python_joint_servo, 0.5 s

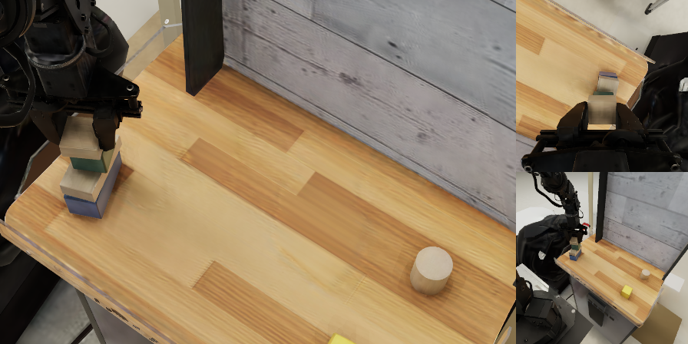R joints 28 9 29 0 52 2, 256 132 100, 1 -1 -100, -43 91 -1, 29. Camera 17 -176 640, 44 27 -86, 53 -85 0
arm.servo_j([0.493, 0.160, 0.501, -0.005, 0.913, 0.042])
arm.gripper.move(0.029)

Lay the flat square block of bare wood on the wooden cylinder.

arm.servo_j([0.004, 0.174, 0.488, -0.001, 0.906, -0.369])
arm.gripper.move(0.018)
